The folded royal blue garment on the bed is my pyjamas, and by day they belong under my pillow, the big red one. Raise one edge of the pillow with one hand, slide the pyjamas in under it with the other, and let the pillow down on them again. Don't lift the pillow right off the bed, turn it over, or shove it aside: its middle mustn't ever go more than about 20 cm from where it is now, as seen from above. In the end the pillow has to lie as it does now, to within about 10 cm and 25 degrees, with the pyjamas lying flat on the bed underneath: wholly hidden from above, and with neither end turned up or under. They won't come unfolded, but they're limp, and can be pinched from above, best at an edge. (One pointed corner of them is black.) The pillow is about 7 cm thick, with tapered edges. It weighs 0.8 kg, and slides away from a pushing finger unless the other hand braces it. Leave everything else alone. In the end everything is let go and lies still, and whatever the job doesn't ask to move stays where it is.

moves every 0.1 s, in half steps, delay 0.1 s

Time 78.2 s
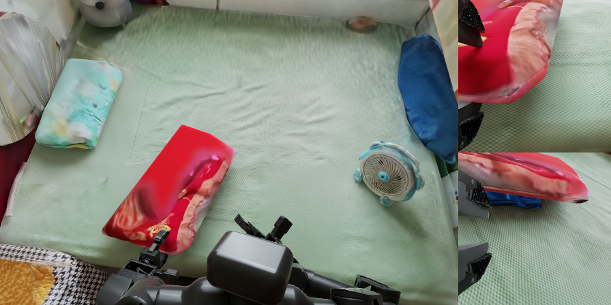C564 R520808327462565566565569469033e617744246 L449812306528573563488567427066e416718195

R525486483 L511570487513498511490
R510492491 L508556492509498510490
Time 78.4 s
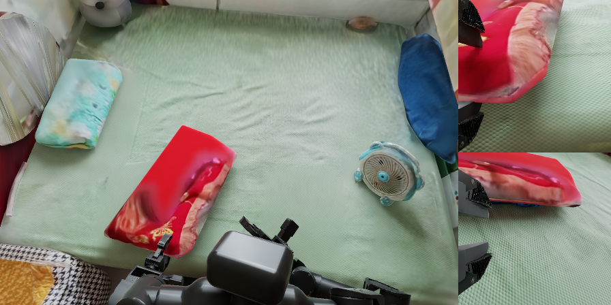C564 R524806324462565566565569469033e621741244 L450821304523570568485571432066e421723195

R504496498 L506544494506498508490
L502530494504500506490
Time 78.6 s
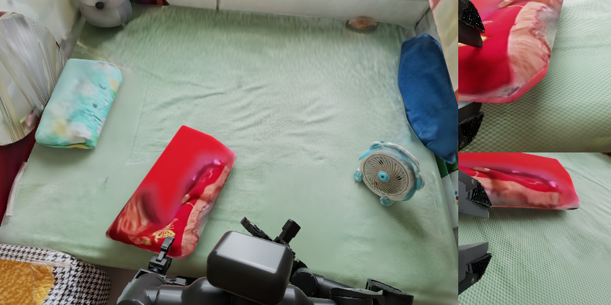C564 R525805324462565565565569469033e622740244 L451824304522569569484573433066e423725195

L500522494
L500512496
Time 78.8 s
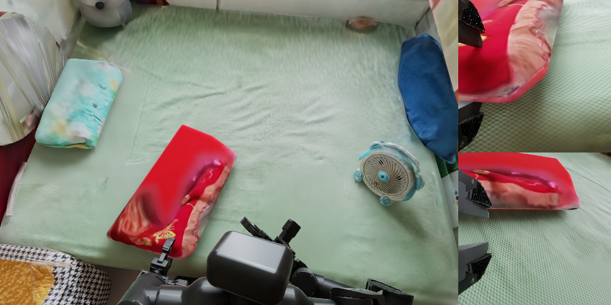C564 R525805324462565566565569469033e622740244 L451827304520568571483573434066e424726195

L502508496
L502504496
